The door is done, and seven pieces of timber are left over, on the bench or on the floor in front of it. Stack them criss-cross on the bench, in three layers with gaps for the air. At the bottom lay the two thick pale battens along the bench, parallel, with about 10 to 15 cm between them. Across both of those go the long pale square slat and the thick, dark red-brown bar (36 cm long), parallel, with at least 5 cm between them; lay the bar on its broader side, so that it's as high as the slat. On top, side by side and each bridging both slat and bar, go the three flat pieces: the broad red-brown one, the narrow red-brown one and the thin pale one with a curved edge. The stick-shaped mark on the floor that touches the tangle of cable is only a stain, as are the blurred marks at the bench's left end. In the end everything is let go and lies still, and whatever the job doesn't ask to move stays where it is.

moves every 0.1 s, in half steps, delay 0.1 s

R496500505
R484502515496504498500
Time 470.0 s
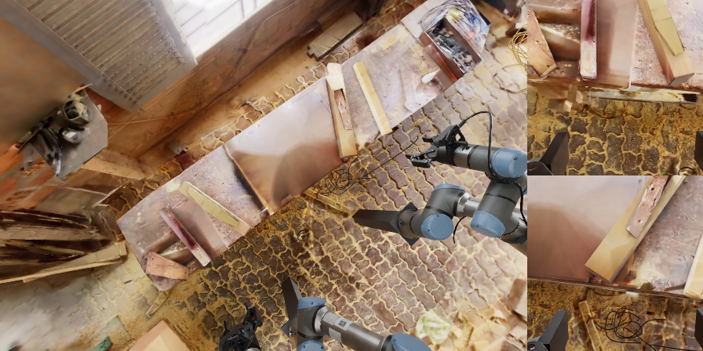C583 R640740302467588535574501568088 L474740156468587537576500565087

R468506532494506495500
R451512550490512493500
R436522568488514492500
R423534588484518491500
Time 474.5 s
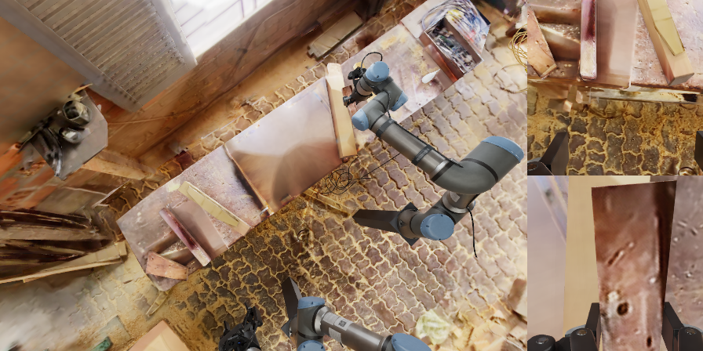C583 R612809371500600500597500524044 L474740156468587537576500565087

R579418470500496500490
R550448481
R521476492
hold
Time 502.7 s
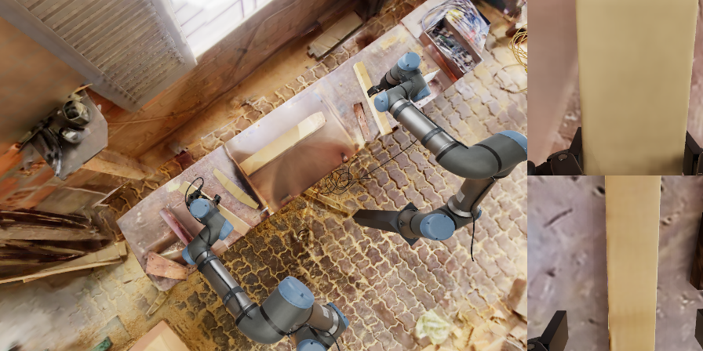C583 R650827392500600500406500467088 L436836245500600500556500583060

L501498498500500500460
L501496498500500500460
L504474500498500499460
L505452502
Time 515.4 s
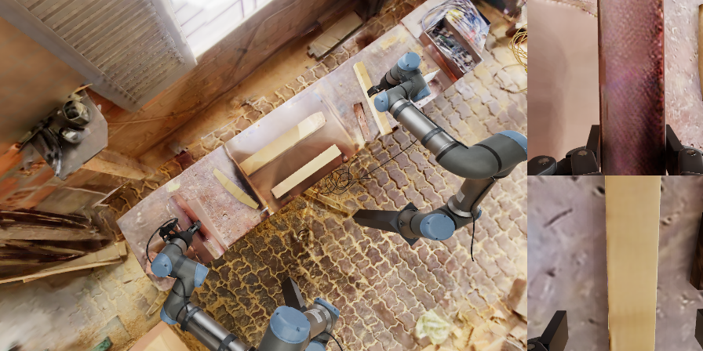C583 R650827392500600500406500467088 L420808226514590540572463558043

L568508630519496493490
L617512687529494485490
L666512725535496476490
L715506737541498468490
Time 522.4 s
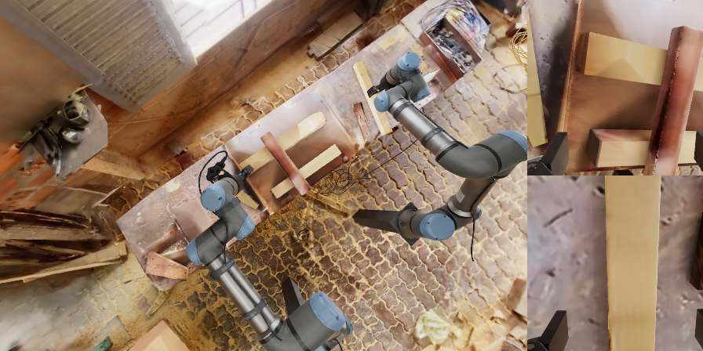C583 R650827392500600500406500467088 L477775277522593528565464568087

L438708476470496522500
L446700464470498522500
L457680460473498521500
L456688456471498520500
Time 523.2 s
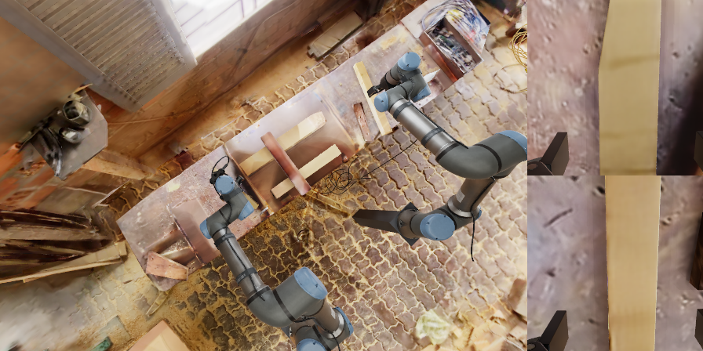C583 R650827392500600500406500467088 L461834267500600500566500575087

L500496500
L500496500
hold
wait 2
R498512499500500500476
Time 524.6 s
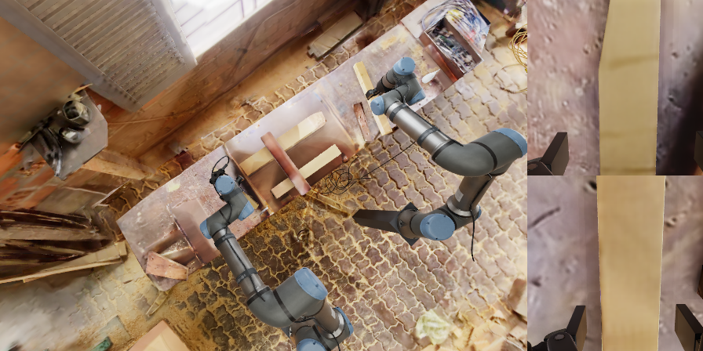C583 R649836392500600500406500467065 L461834268500600500566500575087

R501528498
R500522500
R501518498
R500514500
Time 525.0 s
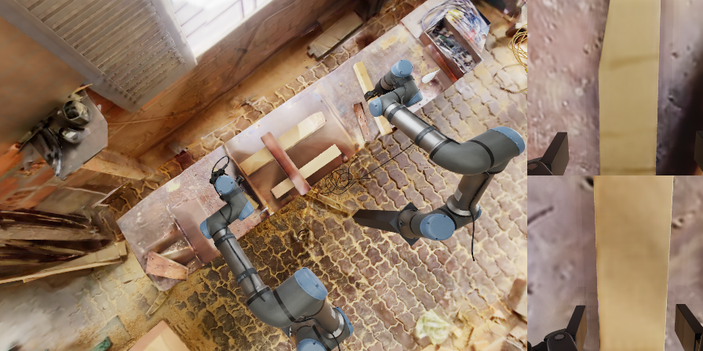C583 R649840392500600500406500467065 L461834268500600500566500575087

R501506498498500499460
R501502498498500499460
R500500500498500499460
R499500502500500500460
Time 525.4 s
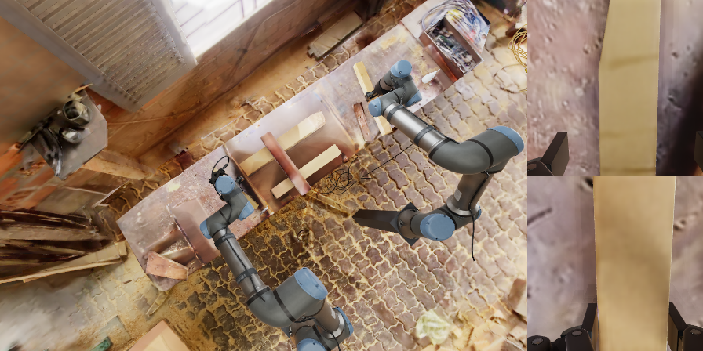C583 R649841392500600500406500467046 L461834268500600500566500575087

R499498502500500500460
R500496500500500500460
R498476499500500500460
R495454498
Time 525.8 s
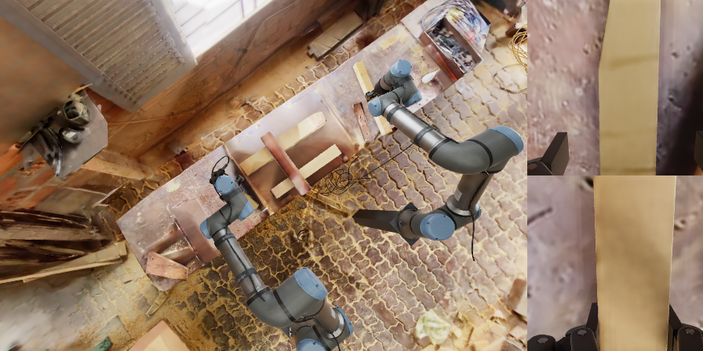C583 R649841392500600499406500467043 L461834268500600500566500575087

R470426484502492501490
R449414468502482501490
R426410451502472501490
R420414444502470501490
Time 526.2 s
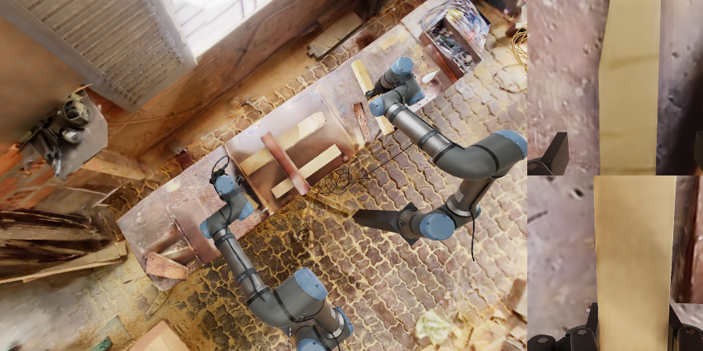C583 R643829388500600500408500461043 L461834268500600500566500575087

R416420444502470501490
R419420446500470500490
R450450466500480500490
R477474487500492500490
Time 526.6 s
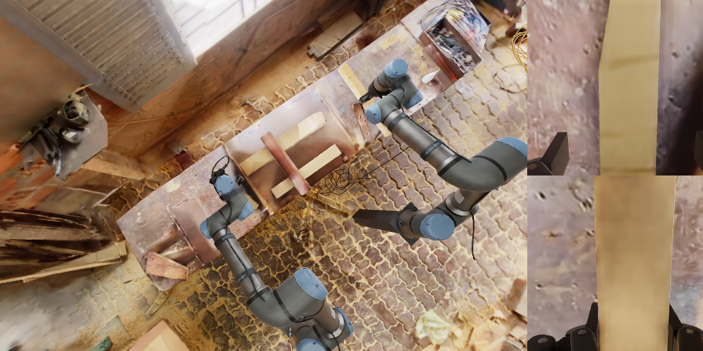C583 R629815378500600500417500445043 L461834268500600500566500575087

hold
hold
hold
hold
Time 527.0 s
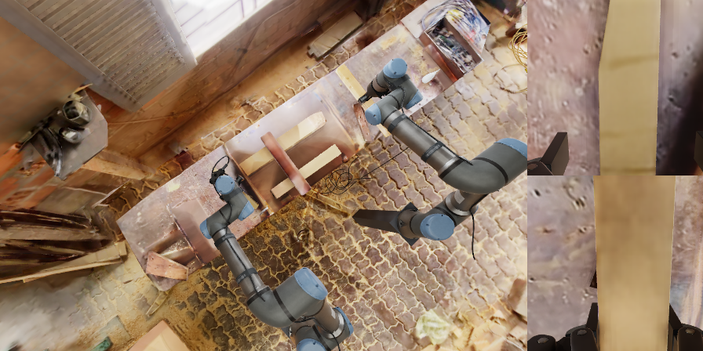C583 R627813377500600500418500443043 L461834268500600500566500575087

R477502494
R411504468
R325510427
R251514380
R218518338
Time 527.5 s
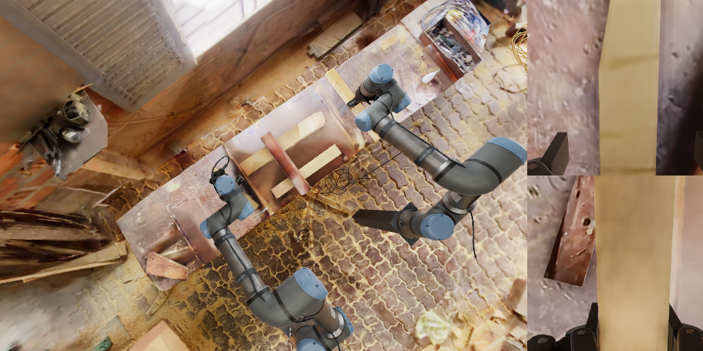C583 R608814369500600500418500443043 L461834268500600500566500575087

R311510383
R325512368
R334512354
R350510366
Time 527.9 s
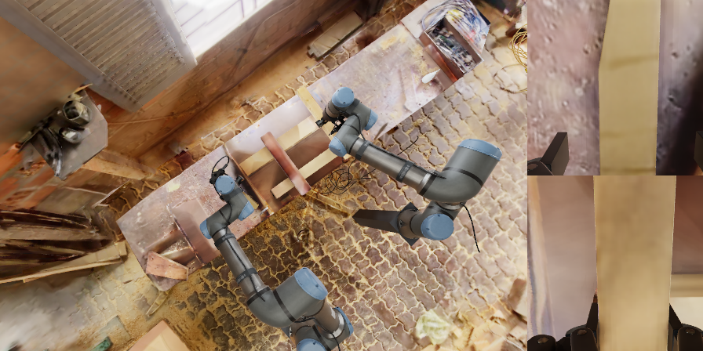C583 R565817340500600500418500443043 L461834268500600500566500575087

R396508391
R437506427
R443504437
R485502484
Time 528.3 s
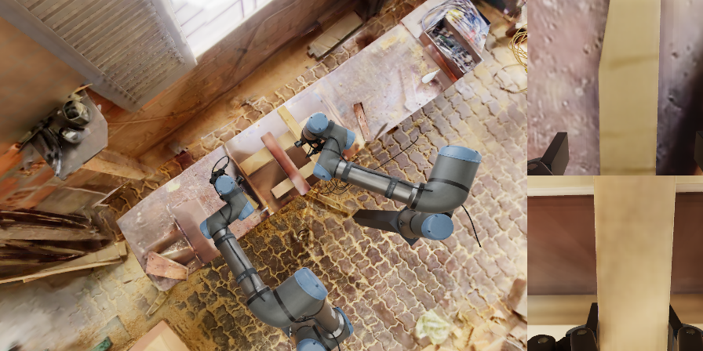C583 R551818325500600500418500443043 L461834268500600500566500575087

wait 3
R500506500
R500510500
R500516500
R500520500
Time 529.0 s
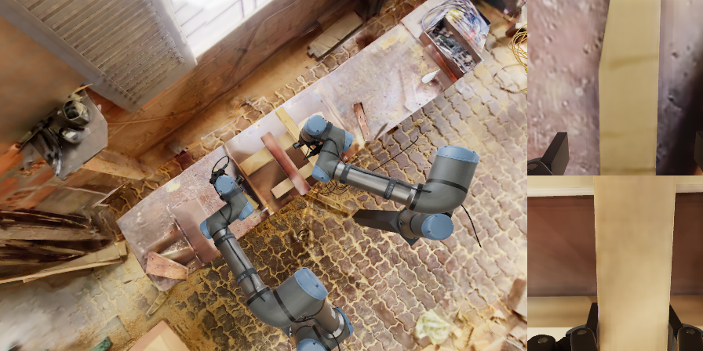C583 R550818324500600500418500443043 L461834268500600500566500575087

R500520500
R500518500
R503514499
R503510499
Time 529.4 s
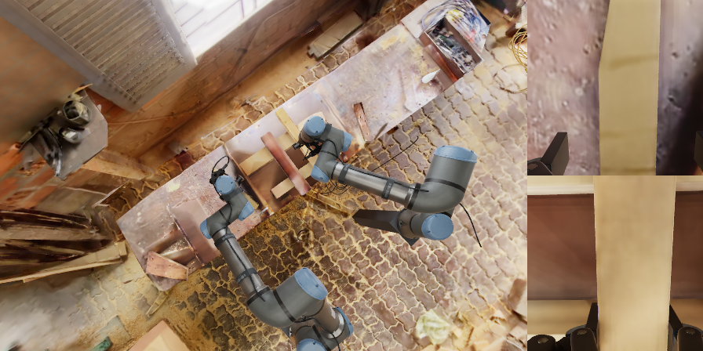C583 R550822325500600500418500443043 L461834268500600500566500575087

R500506500500498500516
R500504500500498500516
R500504500500498500516
R500502500500500500511
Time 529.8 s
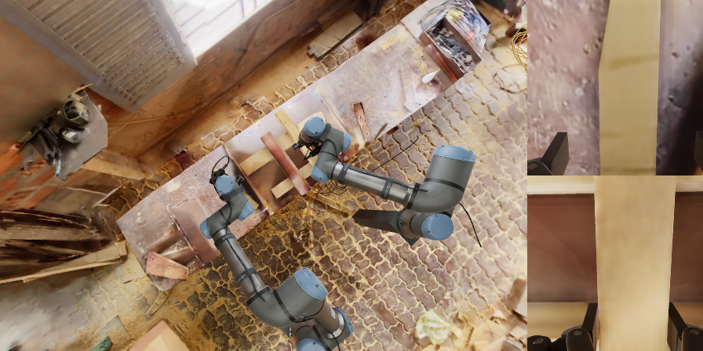C583 R550823324500600500418500443053 L461834268500600500566500575087

hold
hold
R502474501
R502448501
R518414508502508501529
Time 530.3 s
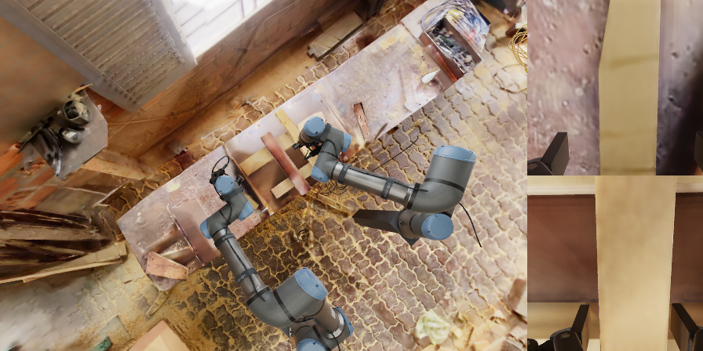C583 R550821324500600500418500443059 L461834268500600500566500575087

R536400518502516501529
R532428517502514501529
R514464508500506500516
R500496500
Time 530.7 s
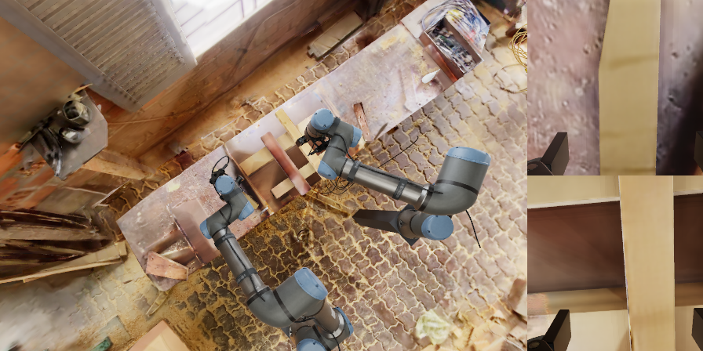C583 R555808327500600500414500448086 L461834268500600500566500575087

hold
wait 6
R519504517500502500500
R569524560500508500500
R646554613500516500500
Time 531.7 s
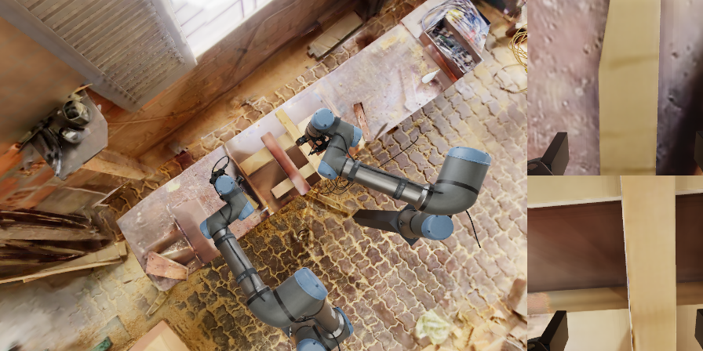C583 R556808328500600500414500449088 L461834268500600500566500575087

R719578646500524500500
R768590649500528500500
R686558594500520500500
R691558572498518499500
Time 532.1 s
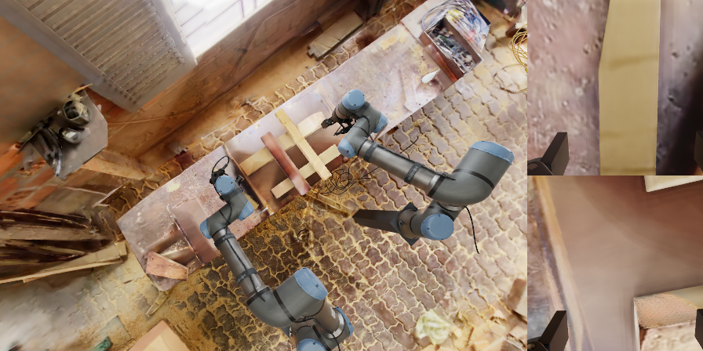C583 R594821352500600500408500461088 L461834268500600500566500575087

R697556555500518500500
R743568556498524499500
R658542526500516500500
R574520507500508500500
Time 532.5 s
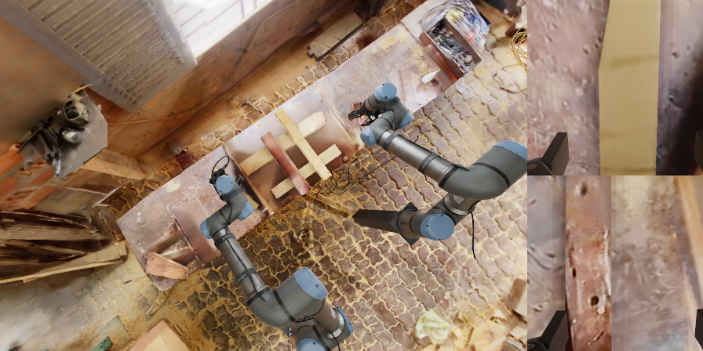C583 R629831362500600500404500473088 L461834268500600500566500575087

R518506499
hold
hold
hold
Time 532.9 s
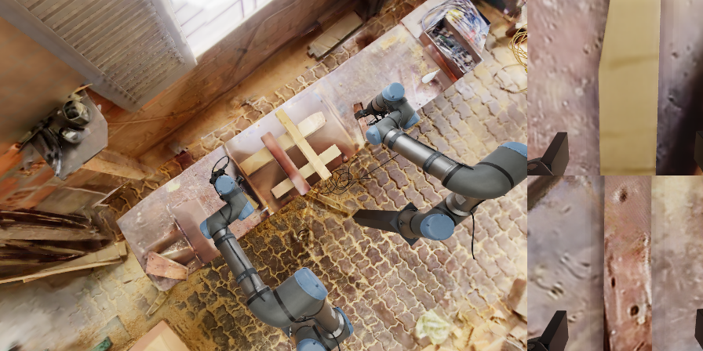C583 R634832363500600500403500475088 L461834268500600500566500575087

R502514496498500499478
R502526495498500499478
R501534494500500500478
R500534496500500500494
